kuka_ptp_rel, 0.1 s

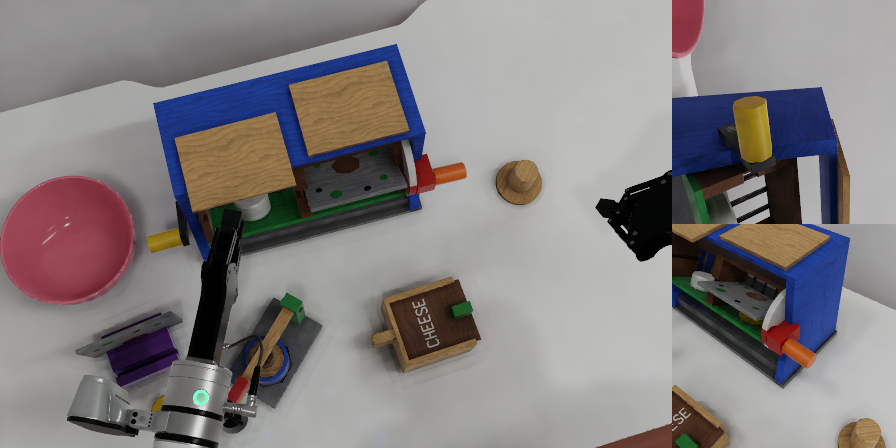R joints 22 42 21 104 21 7 -129, 340 -268 173, 51 43 -74, 65 -76 0, 0. L joints -24 -102 -5 -66 91 62 -61, 430 92 179, 89 -44 -6, 5 -3 100, 23. Camera 179 64 947, 28 -9 -96, -30 -95 0

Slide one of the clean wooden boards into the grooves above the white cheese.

L: PTP_REL {A1 0.01, A2 -0.53, A3 0.15, A4 1.14, A5 0.32, A6 0.45, A7 -0.45}
L: GRIP(24.0)
